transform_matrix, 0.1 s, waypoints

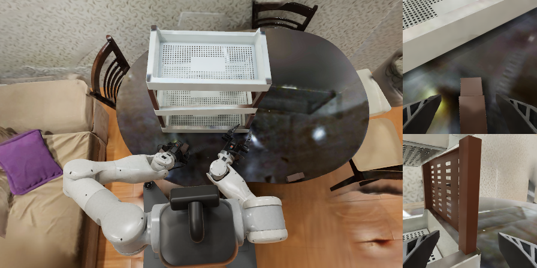R 439 -258 107, 80 -60 -2, -60 -80 0, 66. L 384 61 43, 54 -37 -75, -61 -79 -4, 65. Camera -17 -11 1259, 37 -3 -93, -7 -100 0
right matrix: 0.015 -0.602 0.798 0.439 -0.014 -0.798 -0.602 -0.258 1.000 -0.002 -0.020 0.107; gripper: 0.066
left matrix: 0.580 -0.607 0.543 0.384 -0.480 -0.794 -0.374 0.061 0.658 -0.044 -0.752 0.043; gripper: 0.065

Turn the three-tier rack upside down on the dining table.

right matrix: 0.021 -0.602 0.798 0.439 -0.013 -0.799 -0.602 -0.258 1.000 0.002 -0.025 0.107
left matrix: 0.363 -0.754 0.548 0.384 -0.632 -0.631 -0.450 0.062 0.685 -0.183 -0.705 0.087; gripper: 0.066
